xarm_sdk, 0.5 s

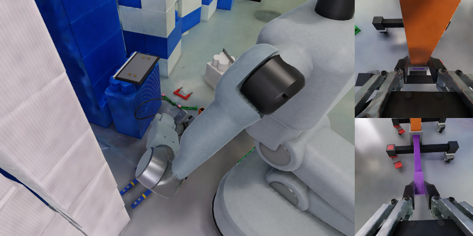R 279 -227 86, 10 68 -73, 99 -14 0, 18. L 312 6 79, -10 -70 -71, -99 14 0, 34. Camera -143 566 1000, 50 -44 -75, -66 -75 0
right.set_servo_cartesian([278.9, -226.9, 85.7, 179.7, -43.5, 82.2])
right.set_gripper_position(151)
left.set_servo_cartesian([311.6, 5.9, 79.1, 179.9, -45.0, -97.9])
left.set_gripper_position(286)

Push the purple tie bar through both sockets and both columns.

right.set_servo_cartesian([280.9, -212.4, 85.6, 179.7, -43.5, 82.3])
right.set_gripper_position(4)
left.set_servo_cartesian([311.3, 5.8, 79.1, 179.9, -45.0, -97.9])
left.set_gripper_position(0)
